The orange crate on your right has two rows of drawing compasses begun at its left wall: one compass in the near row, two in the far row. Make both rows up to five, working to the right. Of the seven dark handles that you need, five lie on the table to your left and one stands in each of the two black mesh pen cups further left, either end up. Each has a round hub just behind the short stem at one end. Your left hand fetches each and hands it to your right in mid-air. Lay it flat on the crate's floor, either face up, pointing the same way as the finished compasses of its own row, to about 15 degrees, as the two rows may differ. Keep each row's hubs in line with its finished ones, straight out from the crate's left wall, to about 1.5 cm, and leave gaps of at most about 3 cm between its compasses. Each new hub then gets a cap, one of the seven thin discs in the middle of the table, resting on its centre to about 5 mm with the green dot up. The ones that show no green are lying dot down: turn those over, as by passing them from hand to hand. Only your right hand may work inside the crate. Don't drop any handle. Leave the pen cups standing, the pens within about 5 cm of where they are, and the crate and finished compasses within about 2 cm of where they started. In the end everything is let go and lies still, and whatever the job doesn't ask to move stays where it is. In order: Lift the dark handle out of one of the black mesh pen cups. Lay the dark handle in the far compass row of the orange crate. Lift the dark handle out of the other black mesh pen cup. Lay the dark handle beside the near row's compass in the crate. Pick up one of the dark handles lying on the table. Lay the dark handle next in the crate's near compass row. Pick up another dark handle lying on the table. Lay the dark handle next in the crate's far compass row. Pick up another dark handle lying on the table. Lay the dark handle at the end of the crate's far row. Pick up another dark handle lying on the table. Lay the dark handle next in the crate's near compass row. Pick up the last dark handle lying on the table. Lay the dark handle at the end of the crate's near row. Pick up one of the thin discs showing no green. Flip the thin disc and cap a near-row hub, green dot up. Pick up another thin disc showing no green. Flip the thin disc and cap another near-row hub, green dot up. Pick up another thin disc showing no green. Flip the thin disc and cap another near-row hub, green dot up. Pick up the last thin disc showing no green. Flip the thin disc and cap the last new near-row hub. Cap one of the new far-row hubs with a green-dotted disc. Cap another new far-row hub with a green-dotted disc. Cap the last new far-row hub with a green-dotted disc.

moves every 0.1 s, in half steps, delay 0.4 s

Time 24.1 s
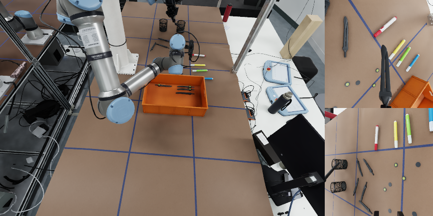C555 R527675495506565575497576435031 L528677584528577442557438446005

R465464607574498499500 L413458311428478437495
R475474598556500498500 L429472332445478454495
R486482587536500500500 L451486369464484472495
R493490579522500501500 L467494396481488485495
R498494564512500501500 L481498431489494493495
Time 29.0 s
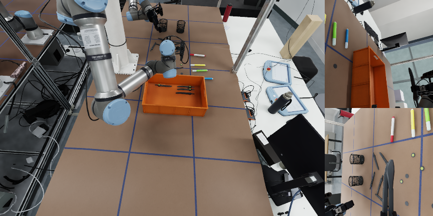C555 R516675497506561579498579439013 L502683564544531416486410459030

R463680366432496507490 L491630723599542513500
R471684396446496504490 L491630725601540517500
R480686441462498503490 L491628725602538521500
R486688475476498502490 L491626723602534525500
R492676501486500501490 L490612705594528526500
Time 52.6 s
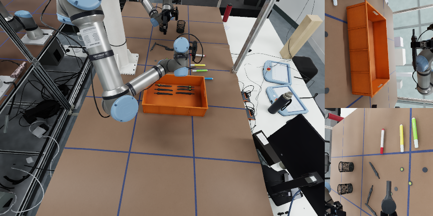C555 R534676493506568574497574432013 L510683556494540409487409461030

R576618349418498506490 L459612641575514481500
R585632336412498506490 L455626659585516480500
R578650344418498507490 L453632670591520480500
R571664359426498507490 L452634676593522482500
R549676396446498506490 L452632678593522486500
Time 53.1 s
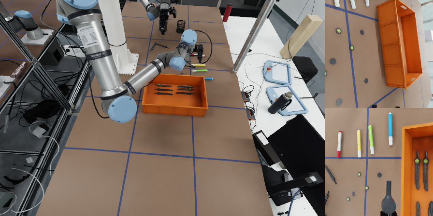C555 R542687476503589545496545411013 L506695571495564423479424438030

R533686428462500505490 L452628676591522488500
R519682457478500501490 L457614659582520491500
R511676479488500501490 L461600641574520491500
R505644490494500500490 L471576610558516494500
R500614496 L477556582544512495500
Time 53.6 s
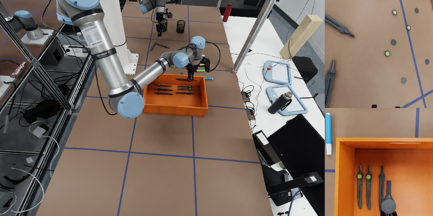C555 R554713453500600505496505400013 L499717597498593465465466413030

R498576498 L486534553528508498500
R498546498 L492518531516504499500
R498524500 L495508516508502499500
R500512500 L498502506
R500506500
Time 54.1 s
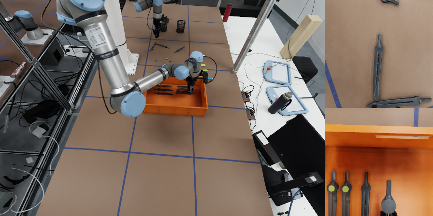C555 R555734450500600500496500400013 L494730614499600495458495409030

hold
hold
R500496502
R500494502
R500494502
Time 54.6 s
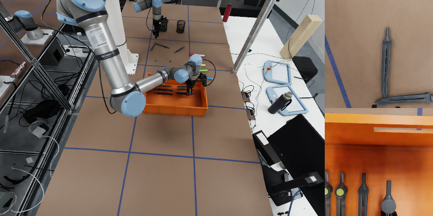C555 R555739450500600500496500400013 L494732617500600500457500410030

R500494502
R500496502
hold
hold
hold
hold
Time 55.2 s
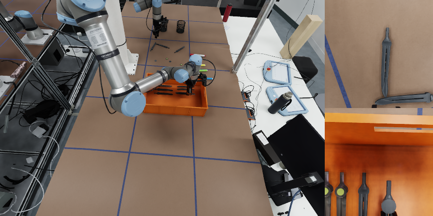C555 R555739450500600500496500400013 L494731617500600500457500410030

hold
R504508500 L506508498
R506516500 L514516493
R508536499 L533536484
R510554501 L553556476500502500500
R506558502 L562574472
R504558502 L568586469
R500548502 L553584476
R500538502 L537576485
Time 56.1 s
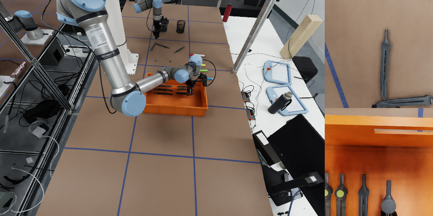C555 R556740450500600500496500400013 L495733616500600500456500410030

R498526502 L522562493
R498518502 L512548497
R498510502 L506532502
R498508502 L502520502
R498506502 L500512502
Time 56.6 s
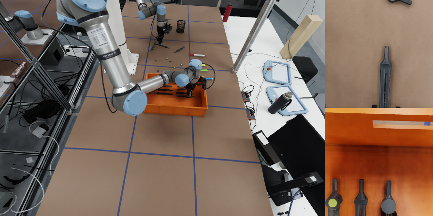C555 R557747450500600500496500400013 L503745612500600500456500410030

R498504500 L500508502
L500504502
hold
hold
hold
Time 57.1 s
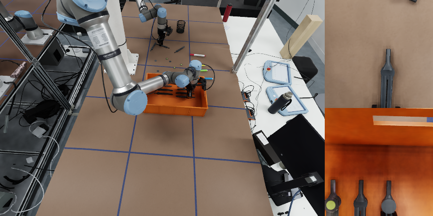C555 R557748451500600500496500400013 L504749612500600500456499410030

hold
R500500500500500500518 L500500500500502500470
R500500500500500500518 L500500500500502500470
R500488500500500500518 L500500500500502500470
R500476500500500500518
R500444500500500500515 L500488500500500500481
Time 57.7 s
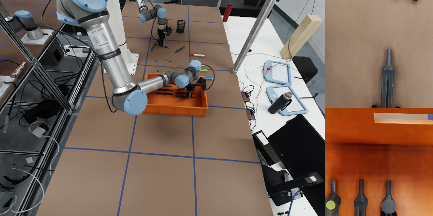C555 R556749451500600500496500400013 L504750612500600500456500410030

R500414498 L500476500500500500488
R500370498 L501442492496498500488
R500336498 L503410484490496501488
R496308504504500500500 L509380449468492502490
R491290511508500499500 L512356415448486505490
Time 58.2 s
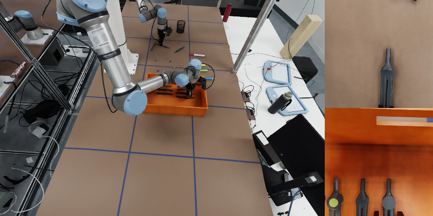C555 R556746451500600500496500400031 L504749612500600500455500411012

R475292540522500499500 L518342379428482509490
R458298567536500498500 L520334354413478512490
R439314602554500496500 L523330340405478514490
R424330623568502495500 L523326336401478517490
R413342642578502495500 L525326334399478521490
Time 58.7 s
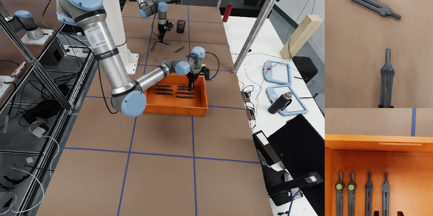C555 R556722452500600501496501400031 L505736606499599489458490410012

R406350653586502494500 L525324334397480523490
R406360659592500496500 L523324334398482527490
R424392623574500497500 L518366377423488521490
R424400625578498497500 L516366377421490523490
R440430588558498500500 L512406415445494516490
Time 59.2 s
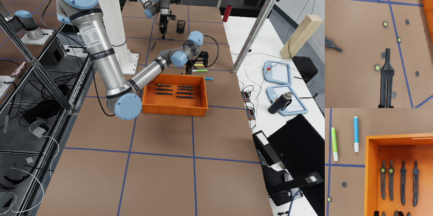C555 R548695467502596530495530405031 L509711582497582443471445422012

R442436598570498497500 L515392401437494518490
R455452577558498498500 L513418427453496515490
R451446600576500497500 L516398407441494518490
R448444616592500496500 L517386389433496523490
R445442632608500495500 L517370367424496525490
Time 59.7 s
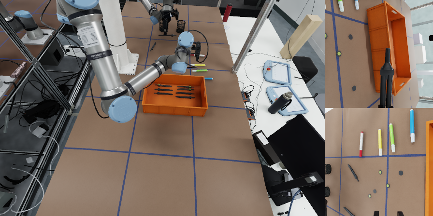C555 R536677489505574567496568426031 L512689560494548412484413454012

R445446642612498496500 L513386361433498523490
R448448648610498497500 L507408361447498518490
R459460637586498498500 L502440386465500512490
R472470624560498500500 L498464408480500507490
R485480599536498502500 L498482438488500505490
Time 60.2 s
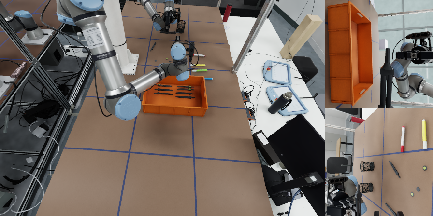C555 R530671504507543590499590457031 L514675545494519402493402481012

R493488581520500501500 L497490462
R498494554510500499500 L499496480
R500496534 L499498490
R499498518 L500498496
R501498510
